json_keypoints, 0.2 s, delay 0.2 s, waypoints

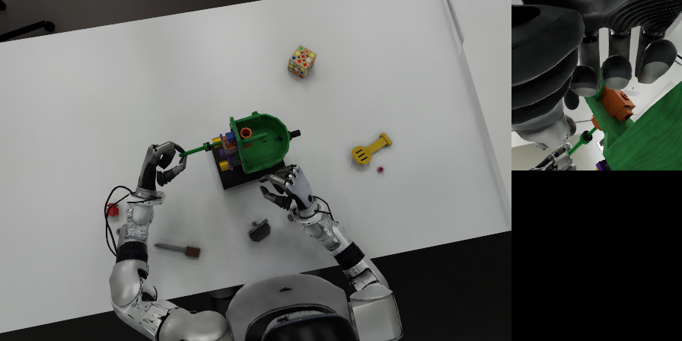R 275 1 157, 36 93 -12, -58 13 -80, 15, tips -6 -84 130, -9 -112 130, 2 -77 89, 16 -82 84, 33 -86 75. L 362 153 188, 17 -99 -3, 87 13 47, 7, tips -3 85 130, -5 105 129, 3 80 84, 18 83 80, 32 84 73. Camera 136 38 864, 24 -4 -97, -17 -99 0
{"right": {"points": [231.5, -110.0, 170.6, 284.8, -1.1, 170.6, 264.5, 3.3, 142.8], "thumb": [-6.5, -84.3, 130.1], "index": [-8.6, -112.1, 130.4], "middle": [2.3, -77.4, 89.0], "ring": [16.2, -81.6, 83.8], "little": [32.9, -86.5, 74.9]}, "left": {"points": [341.8, 271.5, 191.5, 373.5, 155.1, 194.0, 350.3, 151.5, 181.4], "thumb": [-2.7, 85.0, 129.6], "index": [-5.5, 105.2, 128.5], "middle": [3.4, 79.6, 83.9], "ring": [17.8, 83.0, 80.2], "little": [32.0, 83.8, 73.4]}}

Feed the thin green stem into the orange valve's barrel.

{"right": {"points": [231.2, -109.8, 171.2, 285.6, -1.2, 172.7, 263.1, 3.7, 141.9], "thumb": [-6.2, -85.0, 129.7], "index": [-8.4, -111.2, 130.1], "ring": [16.1, -81.6, 83.7]}, "left": {"points": [343.0, 268.3, 192.0, 369.1, 150.8, 192.3, 351.7, 148.6, 182.8], "thumb": [-2.8, 84.7, 129.7], "ring": [17.8, 83.0, 80.1]}}
